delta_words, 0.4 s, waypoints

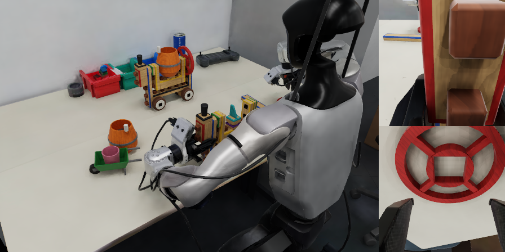R 381 558 1045, 28 96 5, -17 0 99, 59. L 53 521 702, 80 -1 61, 61 1 -80, 31. Camera 625, 0 57 82, 100 0 0

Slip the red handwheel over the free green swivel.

R right 10 down 53 away 4 tipaway 1 cw 1 open 1 L right 0 close 31
